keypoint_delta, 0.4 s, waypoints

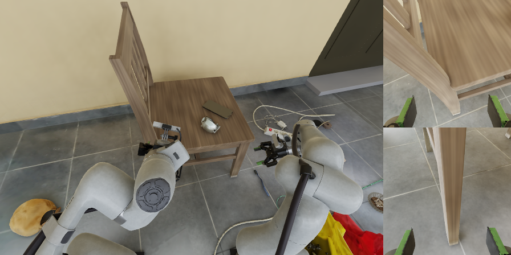R 386 904 588, -87 48 4, 4 0 100, 87. L -100 574 416, -10 60 80, 98 22 -4, 88. Camera 1146, 2 75 66, 100 -2 0

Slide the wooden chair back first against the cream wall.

R500500500500500495500500504 L462524493486456534492497494
